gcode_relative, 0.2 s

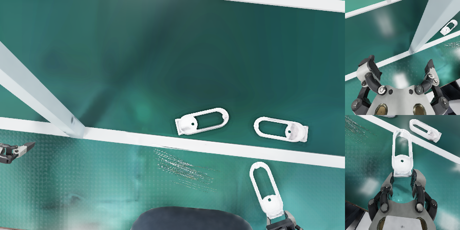R 213 -286 52, 80 28 -54, 42 -90 14, 47. L 346 455 251, 74 -29 -61, -36 -93 1, 121. Camera 182 20 1312, 23 3 -97, 12 -99 0

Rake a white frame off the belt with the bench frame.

T1 G91 G1 X-0.8 Y0.5 Z-6.3 A0.0 B0.0 C0.0 S4.8
